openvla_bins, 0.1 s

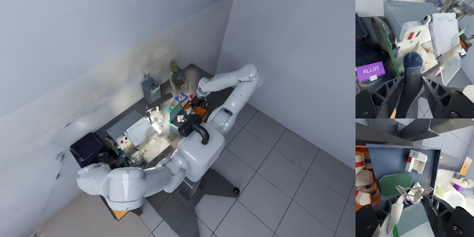R 79 -46 1312, -46 72 52, -46 31 -83, 36. L -328 238 1005, 19 -7 98, 91 -37 -20, 34. Camera 1260, 1 -56 -83

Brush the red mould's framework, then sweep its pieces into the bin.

128 128 128 128 128 128 80 144 114 127 125 137 138 76
